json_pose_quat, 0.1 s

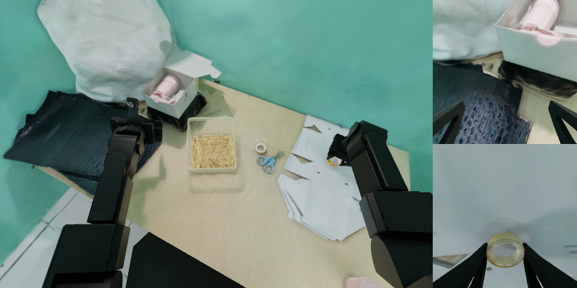R 503 -392 37, 2 -3 -100, -54 -84 1, 41. L 601 270 123, 84 9 -54, 1 -99 -15, 99. Base. Camera 218 27 645, 50 0 -87, 0 -100 0
{"right": {"position": [0.503, -0.392, 0.037], "rotation": [0.009, 0.959, -0.282, 0.016], "gripper": 0.041}, "left": {"position": [0.601, 0.270, 0.123], "rotation": [0.069, -0.876, 0.032, -0.476], "gripper": 0.099}, "base": [0.000, 0.000, 0.000]}

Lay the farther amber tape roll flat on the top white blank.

{"right": {"position": [0.503, -0.394, 0.031], "rotation": [0.011, 0.959, -0.283, 0.016], "gripper": 0.026}}
